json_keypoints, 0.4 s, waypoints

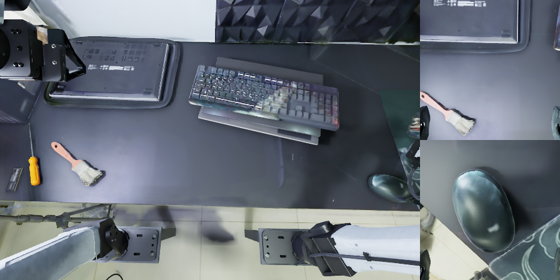R 144 -501 91, 6 6 -100, 77 -64 1, 98. L 281 266 316, 48 -2 -88, -2 -100 2, 98. Camera 49 -1 571, 39 1 -92, 1 -100 0
{"right": {"points": [137.6, -507.9, 210.3, 99.0, -463.3, 90.2, 189.7, -539.0, 91.1]}, "left": {"points": [223.3, 268.8, 421.6, 279.8, 207.2, 317.2, 281.8, 325.4, 315.4]}}

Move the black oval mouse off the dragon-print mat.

{"right": {"points": [136.5, -503.0, 139.6, 97.8, -455.4, 20.8, 187.4, -532.4, 19.5]}}
